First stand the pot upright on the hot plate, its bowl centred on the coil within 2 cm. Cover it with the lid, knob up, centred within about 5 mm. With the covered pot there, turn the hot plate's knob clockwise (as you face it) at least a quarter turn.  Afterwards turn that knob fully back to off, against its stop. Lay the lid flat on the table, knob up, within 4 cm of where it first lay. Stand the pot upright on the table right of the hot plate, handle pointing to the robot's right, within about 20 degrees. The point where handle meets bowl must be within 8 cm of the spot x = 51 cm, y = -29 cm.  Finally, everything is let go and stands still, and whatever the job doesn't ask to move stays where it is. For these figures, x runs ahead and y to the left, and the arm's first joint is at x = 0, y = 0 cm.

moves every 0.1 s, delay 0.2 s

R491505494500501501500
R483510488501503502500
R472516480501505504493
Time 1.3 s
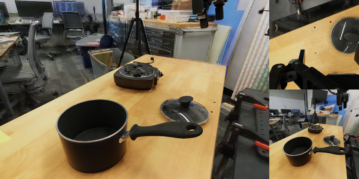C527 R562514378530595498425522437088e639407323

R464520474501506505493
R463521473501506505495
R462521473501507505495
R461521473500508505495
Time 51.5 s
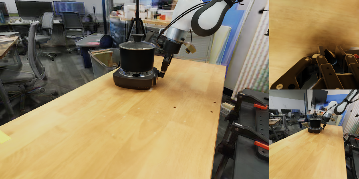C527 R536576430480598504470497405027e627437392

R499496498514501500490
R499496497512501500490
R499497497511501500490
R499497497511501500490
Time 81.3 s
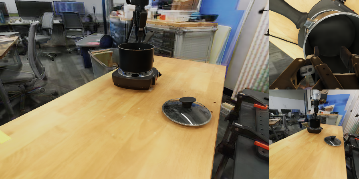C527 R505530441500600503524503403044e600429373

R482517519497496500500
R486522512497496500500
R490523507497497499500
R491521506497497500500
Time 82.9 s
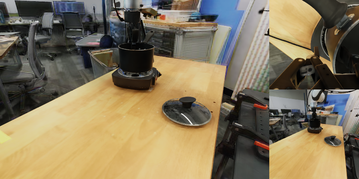C527 R499547450501600501524500403044e591444382

R496498499499497501500
R497498499499497501500
R498499499
R498499498
R499500498
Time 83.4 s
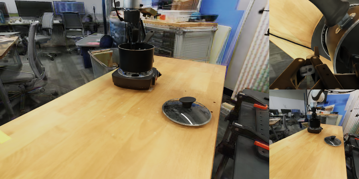C527 R498547450501600501527501404044e591444382

R499500498
R499500498
R499500497
R500499498
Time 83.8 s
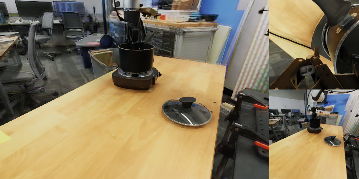C527 R498547450501600501528501404044e591444382

hold
hold
hold
hold
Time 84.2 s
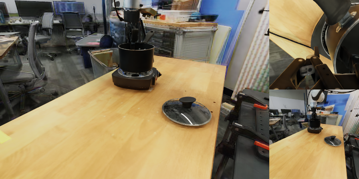C527 R498547450500600500527500404044e591444382

R501500499500500500460
R501500499500500500460
R501500499500500500460
R501500499500500500470
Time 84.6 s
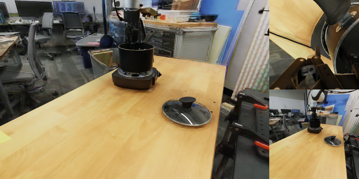C527 R498547450500600500527500404030e591444382

R501500499500500500479
R501500500500500500489
hold
hold
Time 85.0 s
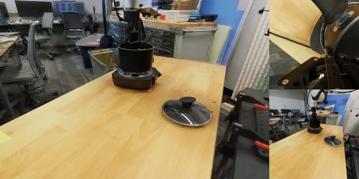C527 R498547450500600500527500404005e591444382

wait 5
R501489501
R502479501
R515472505500501500496
R527467508
R532468507500502499496
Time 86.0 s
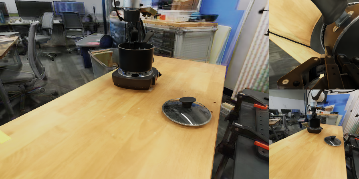C527 R498545451500600500527500404004e592443382

R540473504499503499496
R544478501499504499496
R546483499498504500496
R548486500499504500496
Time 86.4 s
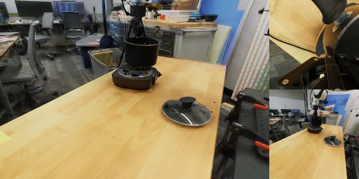C527 R508540456501600501524501403004e597439382

R548488502500504501496
R547490503500504501496
R546491503500503501496
R546492504501503501496
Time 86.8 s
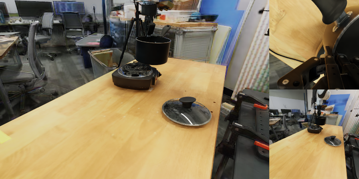C527 R523540459501600499520499402004e604434381

R545492504501503501496
R545494505501503501496
R546496505501504501496
R544497505501504501496
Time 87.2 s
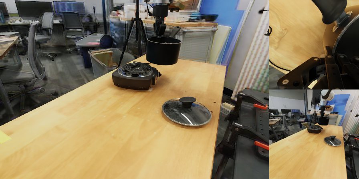C527 R537541463501600499517499402004e609430380

R543501506501504501496
R541504506501504501496
R538506506501504501496
R534513505502504502496
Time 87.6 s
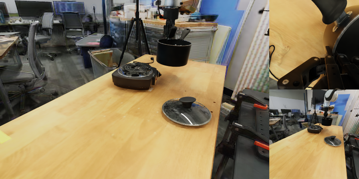C527 R551545466502600499514498401004e614428380

R531518504502504502496
R527521503501503501496
R518523502501503501496
R509523502501503501496
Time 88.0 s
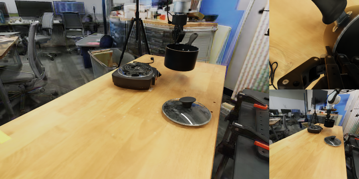C527 R562553468501600499510499400004e617428382

R502522503
R499518503
R498514504
R497506504
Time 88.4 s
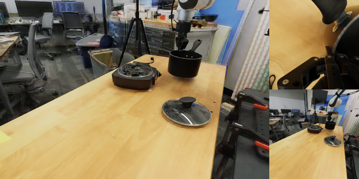C527 R566561468501600499508498400004e617430384

R497503504
R497502504
R497502505
R497504505
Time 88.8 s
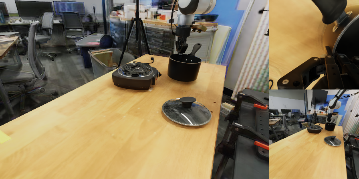C527 R566565468500600498507498400004e617432386

R497505504
R497504504
R497504504
R497504504
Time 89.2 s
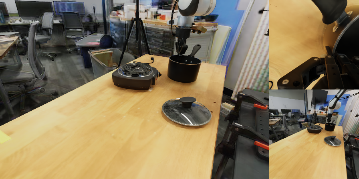C527 R566566468500600498507498400004e617432386

R497503504
R498503504
R498503504
R498503504
R498502504
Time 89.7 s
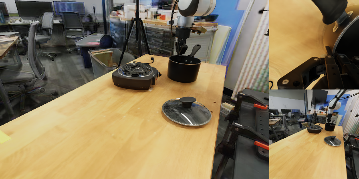C527 R565566468500600499507499400004e616432386

R499502504
R499502504
R500501503
R500501503
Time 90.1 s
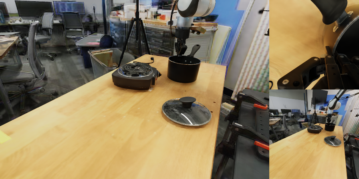C527 R565567468501600499507499400004e616433386

R500500503
R500500503
R500500502
R500500502500500501531
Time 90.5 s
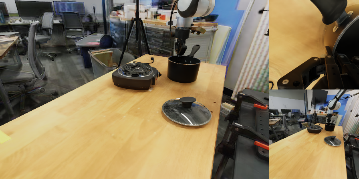C527 R565567469501600500507499400004e616433387

R500500502500500501531
R500500500500500500529
R500500496499500500520
R499498494498500500510
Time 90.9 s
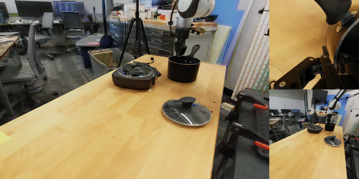C527 R565567471500600501507501400025e616433387

R499498494
R499497494
R499497494
R499497494
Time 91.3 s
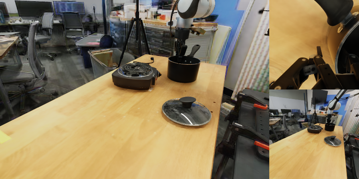C527 R565568470500600501507501400035e616434387

R500497495
R500497496
R501497498
R501497499
R501487499
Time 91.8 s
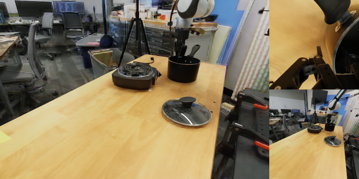C527 R565568469501600500507500400035e616433387

R501478499
R501462499500500500517
R501449499500500500517
R501441499500500500538
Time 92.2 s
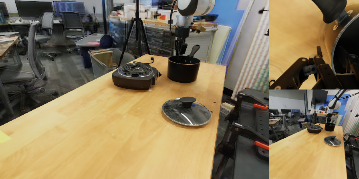C527 R565563469501600500506499400038e616431385

R501439499500499501529
R501449499500499501532
R502461499500499501523
R502479499500499500514
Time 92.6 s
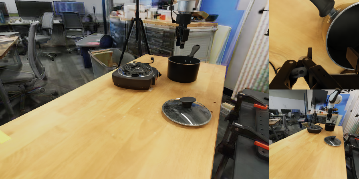C527 R565545469501600500505500400074e618425379

R501493500500499500505
hold
R500504501
R500504501
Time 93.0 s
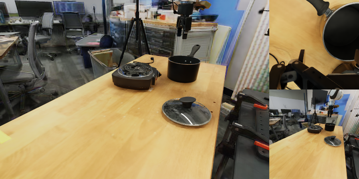C527 R565538469501600500505500400088e619422375

R500504501
R500504501
R500504501
R500504501
R499503501
R499502502
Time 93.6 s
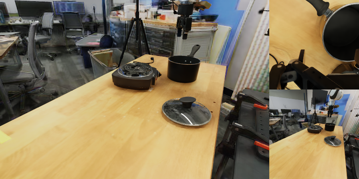C527 R565539469501600499506499400088e619422375

R499500502
R498500502
R498499502
R498499502
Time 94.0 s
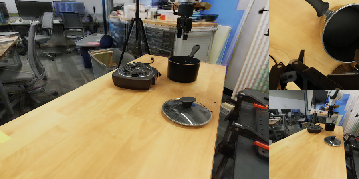C527 R565540469501600499506499400088e619422375

hold
hold
hold
hold
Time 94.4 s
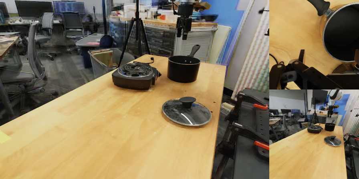C527 R565539469501600500506500400088e619422375

hold
hold
hold
hold
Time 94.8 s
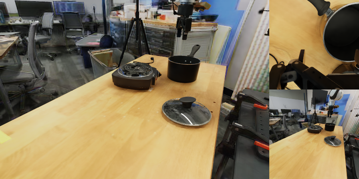C527 R565539469500600500506500400088e619422375

hold
hold
hold
hold
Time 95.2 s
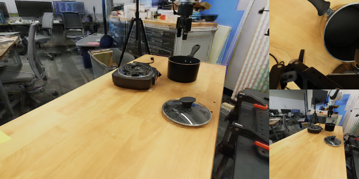C527 R565539469500600500506500400088e619422375

hold
hold
hold
hold
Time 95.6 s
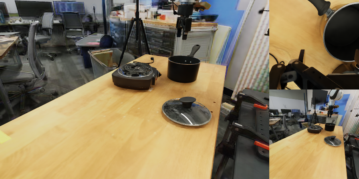C527 R565539469500600500506500400088e619422375

done
